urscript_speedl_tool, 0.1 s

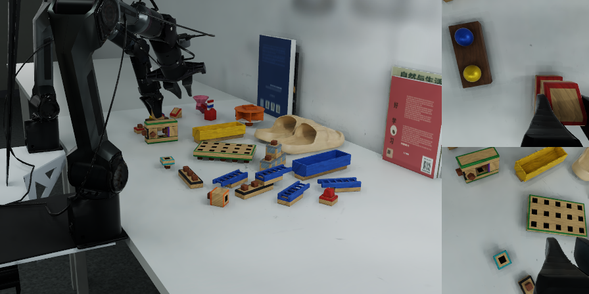R -87 249 1229, 23 76 61, 97 -21 -11, 21. L -205 393 1587, 22 97 13, 52 -1 -85, 31. Camera 451, 0 30 95, 100 -1 0

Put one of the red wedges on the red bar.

speedl(in_tool([0.000, 0.000, 0.000, 0.00, 0.00, 0.00]), a=5) # right
rq_move(203) # right
speedl(in_tool([-0.002, -0.006, 0.012, 0.00, 0.00, 0.00]), a=5) # left
rq_move(255) # left
